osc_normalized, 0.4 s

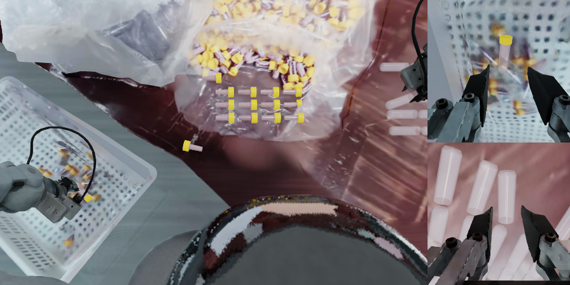R 443 -392 498, -1 0 -100, 94 35 0, 28. L 272 448 180, 12 0 -99, -75 65 -9, 36. Camera 109 39 1233, 29 0 -96, 0 -100 0

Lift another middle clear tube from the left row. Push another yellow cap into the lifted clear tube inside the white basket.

[0.000, 0.000, 0.000, 0.000, 0.000, 0.000, 0.41, -0.030, -0.097, 0.560, -0.054, -0.128, 0.232, 0.20]
